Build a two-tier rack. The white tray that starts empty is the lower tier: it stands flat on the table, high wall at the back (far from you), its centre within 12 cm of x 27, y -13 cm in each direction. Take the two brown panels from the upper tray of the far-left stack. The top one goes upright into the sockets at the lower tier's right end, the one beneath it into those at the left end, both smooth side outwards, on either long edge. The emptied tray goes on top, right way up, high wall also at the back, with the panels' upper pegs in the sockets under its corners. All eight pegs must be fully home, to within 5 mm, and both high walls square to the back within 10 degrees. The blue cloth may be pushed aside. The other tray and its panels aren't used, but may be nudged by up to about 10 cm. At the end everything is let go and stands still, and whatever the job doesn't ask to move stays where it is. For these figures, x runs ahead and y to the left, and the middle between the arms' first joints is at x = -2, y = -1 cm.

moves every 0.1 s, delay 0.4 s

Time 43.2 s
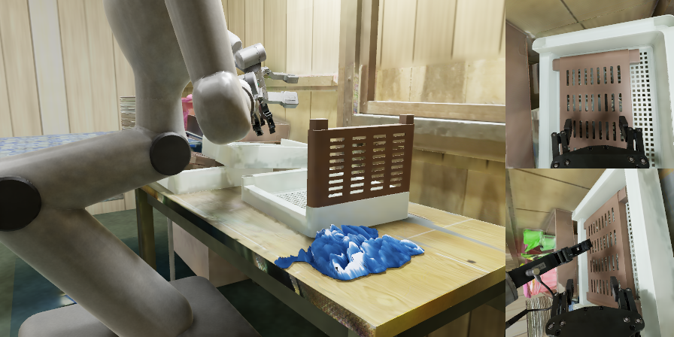C512 R505528577520544587514587453055e488508438 L513535605523589539541527413071e439438616

hold
hold
hold
hold
R497493487
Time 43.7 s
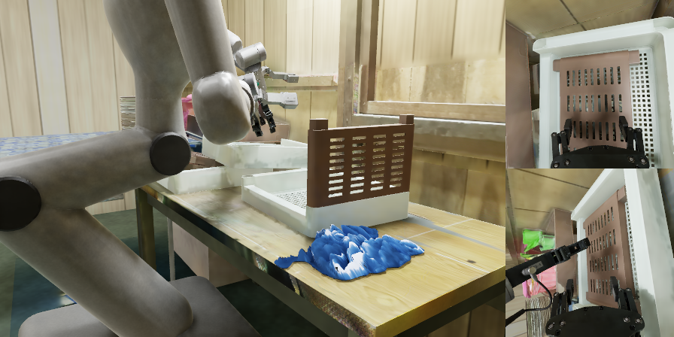C512 R505528577520545587514587452055e488508438 L514534605523589539542527413071e439438616

R494486474
R495486475
R495486475
R494484470
R495486474
R495486475 L502509494498501499500
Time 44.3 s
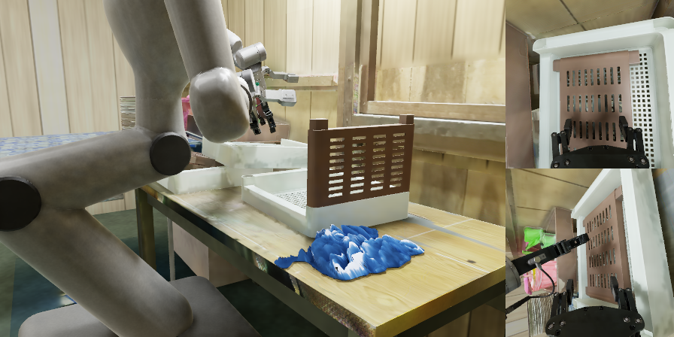C512 R503526571520545587514587452055e487507433 L514534605523589539542527413071e439438616

R494483471e492488472 L504518487497501498500
R494486475e492489476 L502519488
R497493487 L501521488498502499500
R500497496 L502525488498502499500
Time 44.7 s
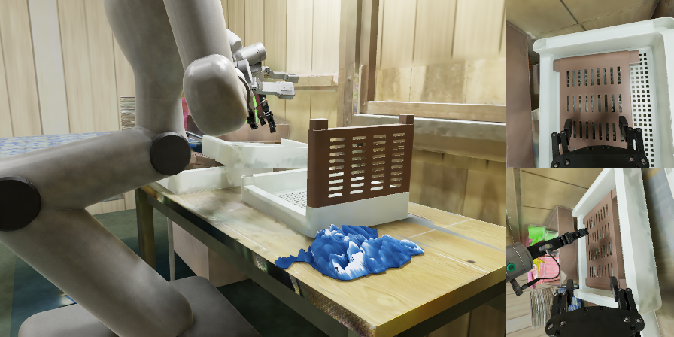C512 R500521560520545587514587452055e486503423 L514535605524589538541527413071e439438616

R501498499 L498519492
R501498500 L497517496
R501498500 L497518499e501515499
R501498500 L496516498e499514499
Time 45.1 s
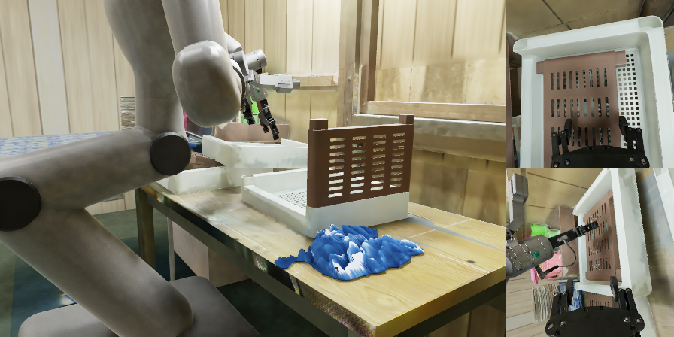C512 R498517553520545587514587452055e484500415 L516542600527590535541522411071e442442615

R501498500 L496513499
L497512501501500500500
L497512500
L497511499
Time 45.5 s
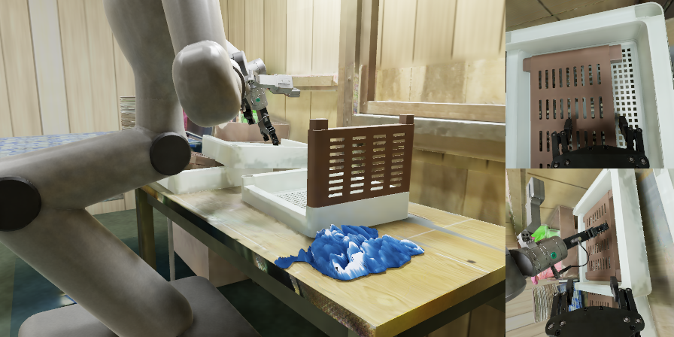C512 R499517553520545587514587452055e484500415 L516548598527590534540522411071e444446614

L497509500502501501500
L497508501503501502500
L496508502503500502500
L496508502503500502500
